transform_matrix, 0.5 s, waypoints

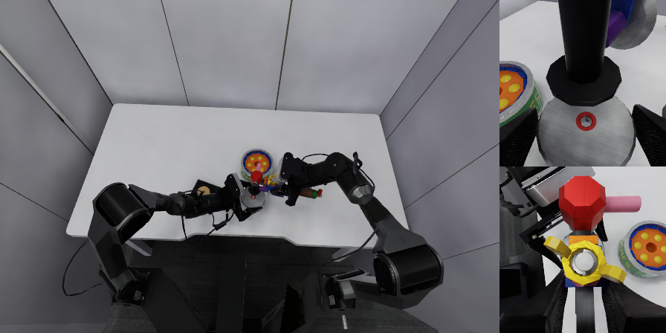R 261 -110 208, 12 62 -78, 98 -21 -1, 29. L 271 -43 99, 35 -81 -47, -92 -39 -1, 86. Camera -89 -22 936, 50 -1 -87, 2 -100 2
right matrix: 0.166 0.979 0.122 0.261 0.760 -0.206 0.616 -0.110 0.628 -0.010 -0.778 0.208; gripper: 0.029
left matrix: 0.176 -0.921 0.349 0.271 -0.435 -0.390 -0.811 -0.043 0.883 -0.009 -0.469 0.099; gripper: 0.086

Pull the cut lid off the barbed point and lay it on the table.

right matrix: 0.165 0.979 0.123 0.261 0.762 -0.205 0.615 -0.110 0.627 -0.008 -0.779 0.208; gripper: 0.000
left matrix: 0.242 -0.889 0.389 0.259 -0.408 -0.457 -0.790 -0.040 0.880 0.033 -0.473 0.069; gripper: 0.045
